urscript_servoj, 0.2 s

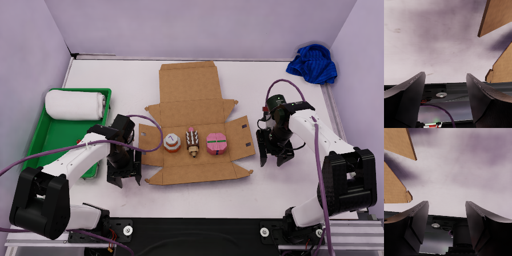R joints 12 87 61 -63 -3 7, 216 -248 80, 2 7 -100, 6 -100 -7, 54. L joints -19 76 44 -57 6 -24, 152 224 49, 1 -10 -99, 10 -99 10, 59. Camera -178 9 943, 52 1 -85, 1 -100 0
servoj([0.2015, 1.5104, 1.0680, -1.1028, -0.0608, 0.1300]) # right
rq_move(107) # right
servoj([-0.3264, 1.3247, 0.7737, -0.9928, 0.1004, -0.4165]) # left
rq_move(94) # left

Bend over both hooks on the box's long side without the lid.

servoj([0.2061, 1.5033, 1.0135, -1.0775, -0.1108, 0.0808]) # right
rq_move(108) # right
servoj([-0.3288, 1.3487, 0.7735, -0.9759, 0.1036, -0.4282]) # left
rq_move(92) # left
